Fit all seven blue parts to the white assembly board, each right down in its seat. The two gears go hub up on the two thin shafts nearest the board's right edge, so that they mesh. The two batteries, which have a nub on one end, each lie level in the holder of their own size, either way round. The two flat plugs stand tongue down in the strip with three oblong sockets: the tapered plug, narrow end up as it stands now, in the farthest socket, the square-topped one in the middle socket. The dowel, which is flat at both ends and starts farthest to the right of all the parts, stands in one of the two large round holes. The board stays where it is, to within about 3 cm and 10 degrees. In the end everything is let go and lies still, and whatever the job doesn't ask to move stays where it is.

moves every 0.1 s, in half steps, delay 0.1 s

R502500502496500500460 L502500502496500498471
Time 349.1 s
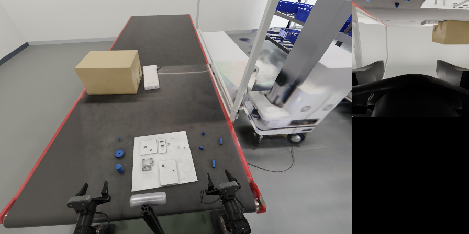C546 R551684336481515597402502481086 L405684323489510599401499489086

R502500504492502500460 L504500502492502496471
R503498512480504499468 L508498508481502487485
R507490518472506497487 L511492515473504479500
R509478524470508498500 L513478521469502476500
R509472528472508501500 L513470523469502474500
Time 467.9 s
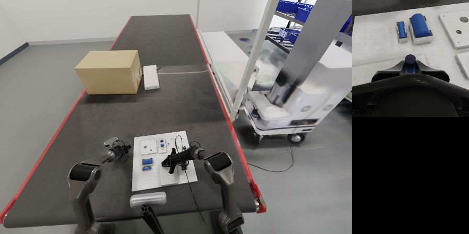C546 R479721365419559504505501600015 L404725390465581547419499442060

R500502498500498500490
R502504502502500498490
R502504504
R502504502
hold
R502504498
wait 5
R500502500500498500516 L500490500
R500500500500500500516 L500482500
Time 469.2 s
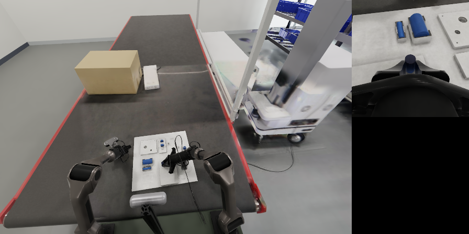C546 R480721366420559505506499600018 L404725390465581547419499442060

R500498500498500500512 L504466498500502498490
R496488496 L508452498500500494490
R494480496 L526442499499500484490
R494470494 L540442500497498474490
R496450496502498504500 L558448499496498464490
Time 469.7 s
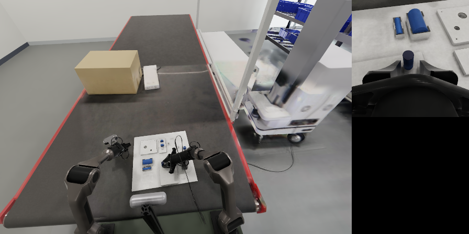C546 R480722367421561505506500600030 L406717389469584545419502441060

R496432498506496504500 L568452500494496458490
R500418504522490507500 L576450502495496452490
R504416508532486508500 L582448504497496448490
R507420510542482508533 L584444506499496446490
R509426511546480506533 L586442507499496446490
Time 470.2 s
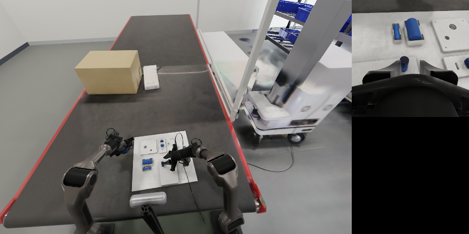C546 R482713369420560510501485599045 L421710388494593536425520437060

R509432511546478504518 L584440508499494446490
R509434513546480506500 L584438510501494444490
R511434513548480507500 L585438513501492444490
R511432513548480507500 L585438513501492444490
R509430513548482507500 L587436513499492442490
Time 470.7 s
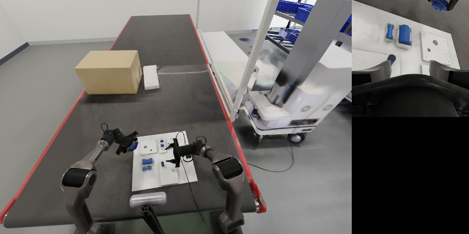C546 R486704374419556517487454588062 L437700388524592531437539432060

R509430513548482509500 L587438513497490442490
R507430510548480509500 L587440513497490440490
R507430510548480509500 L589442513497490440490
R508428506548478509500 L589440513495488440490
R508426506548478509500 L589436515495488438490
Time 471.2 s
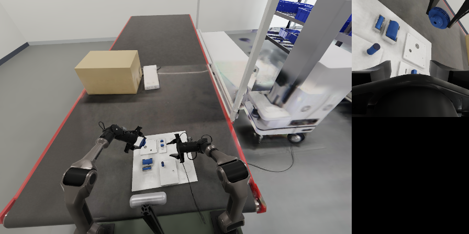C546 R491696378416549524477428566062 L452692388551581528455553428060

R506424506548478511500 L589432515495488438490
R506422508550478511500 L593428513493488436490
R503418510550476511500 L594428511493488438490
R503416510552476511500 L590426511493490438490
R503414510552476511500 L583428512495488440490
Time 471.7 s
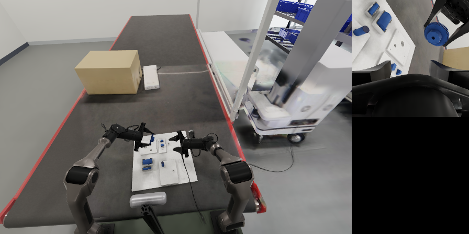C546 R494689382413543526470413540062 L466685388571565526475558423060

R504416508551478513500 L577430514495488442490
R504416508549478513500 L569436514495488446490
R506416508549476513500 L561438511493488450490
R506416508549476513500 L554440511493488452490
R506422506547476513500 L550442511492488456490
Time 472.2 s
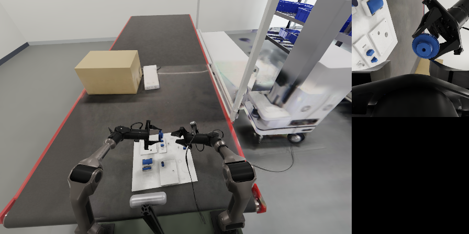C546 R498678387409533526466406500062 L480677389585544527494560420060

R498438500533482512500 L533450512494490464490
R494440500531484512500 L527452511494490466490
R490440501529484514500 L524452509496490468490
R490440503529484514500 L524452509496490470490
R482446499523486513500 L518454509495492472490
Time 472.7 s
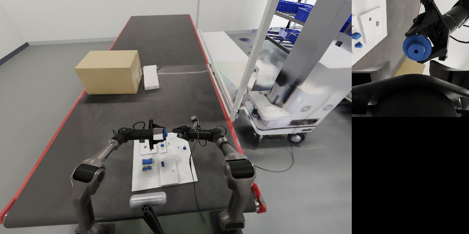C546 R500672390407527523467409476062 L486675389589535529503559419060

R478454497515490513500 L514458509495492474490
R472458495511492515500 L510460509495492476490
R468460492509492515500 L510460507497494478490
R468458494509492515500 L508460506497494478490
R472458495509492513500 L508460506497494478490
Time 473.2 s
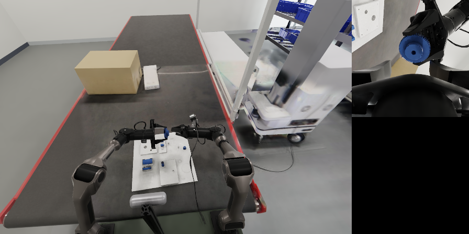C546 R497672391406525522468411468062 L487674389590533529505558419060

R478458493507494512500 L506460506495494478490
R482460491503496512500 L506460506495494478490
R485460489503496512500 L506460506497494478490
R486460491503496512500 L506460506497494480490
R486460491501496514500 L504464506497494482490
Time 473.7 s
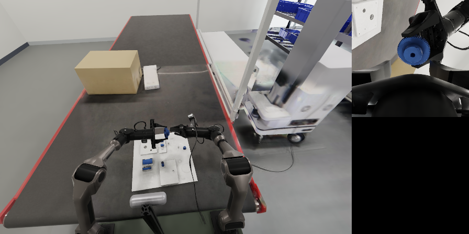C546 R496671391406525521469411466062 L488673390590530530507558419060

R486460491501496514500 L504470504497496486490
R489466489501496512500 L502476502499496488490
R491476489502496508500 L502482500498498492490
R494484492 L500488498
R498488494 L500490498
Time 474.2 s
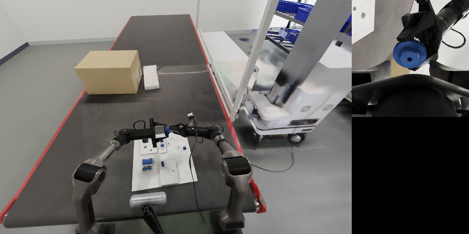C546 R494668391404520520474410466062 L488671391591526531513555418060

R500492496 L500492498
R500496498 L500494498
hold
hold
hold
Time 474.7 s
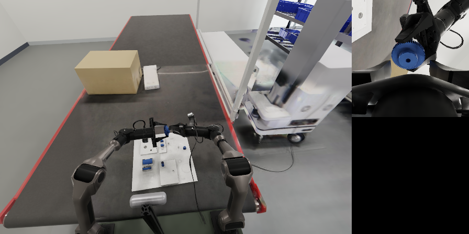C546 R494667390404519520475410465062 L488670391592525531513556418060

hold
R494502502
R488504501498498502500
R482506501498496504500
R488508503
R486512505
R486516505
R484516505
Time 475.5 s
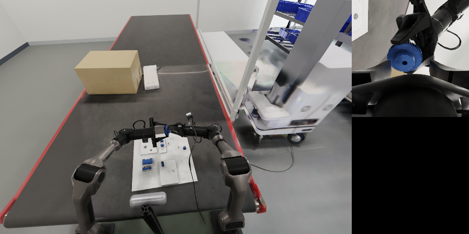C546 R491666390403517518477409465062 L488670390592525531513556418060

R488516505
R494514508
R497514510
R499514510
R499514510
R499514510
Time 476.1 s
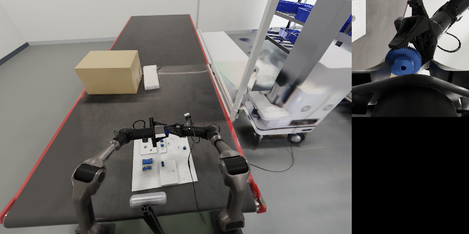C546 R490667390403517517478409465062 L488670391592525531513556418060

R500512508
R500506504
hold
hold
hold
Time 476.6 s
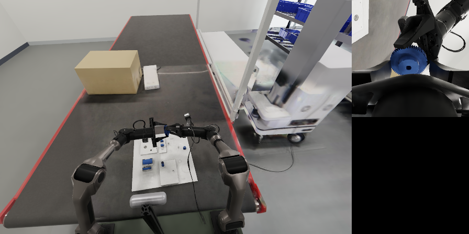C546 R490668390403518518477409465062 L488670391592525531513556418060

R500500500500500500460
R500500500500500500460
R500500500500500500460
R500498498500498502468 L500504500
R500498498500498502469 L500504500
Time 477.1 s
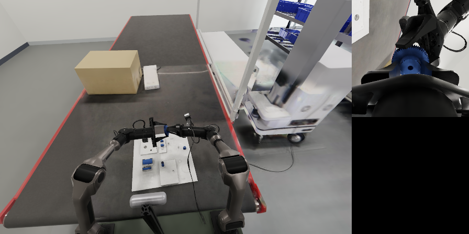C546 R490668391403518518476409465032 L488669391592525531513556418060

R500498498500498502469
hold
hold
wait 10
L500502500500500500526
L500502500500500500526
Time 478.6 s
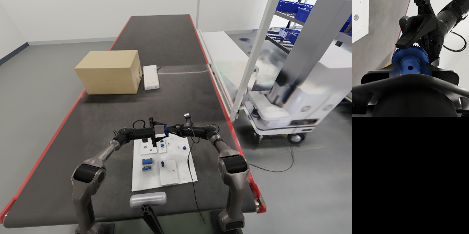C546 R490668391403517518477409465032 L488669391592525531513556418065

L500502500500500500521
hold
R502502504
R502502504
R502502504
R502502504
R502502504
R502502504
R502502504
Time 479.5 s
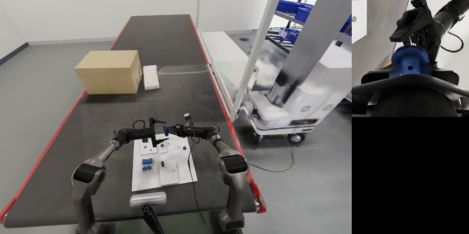C546 R489668390403517517478409465032 L488669390592525531513556418085

R510502505 L492500500
R518500505 L482500497
R532504506502502496490 L464500494
R542506504502500494490 L448496493500498500500
R534516500505498486490 L428494494502492502500
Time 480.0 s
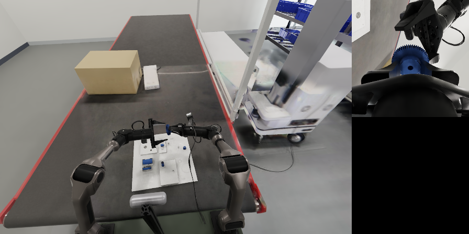C546 R494669393404518520476409466032 L484671390592525531513555417085

R522524497507496480490 L416496494502486502500
R512526495507496476490 L418500494502486504500
R508528498507498474490 L416502494502484504500
R508532504509500472490 L416502494500484502500
R506536506510502470490 L412504493500482504500
